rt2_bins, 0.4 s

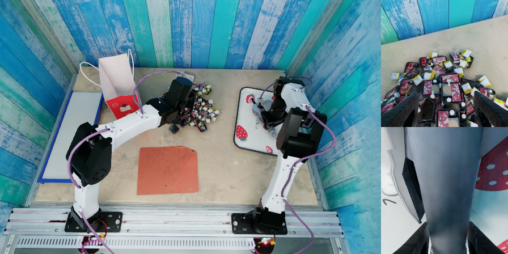R 404 -409 25, -15 -5 -99, 35 -94 -1, 32. L 488 -31 166, 81 -25 -53, -30 -95 -1, 52. Camera -45 -38 839, 47 -1 -88, 1 -100 2

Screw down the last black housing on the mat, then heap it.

0 128 128 128 127 127 128 57 128 128 128 128 128 128 108
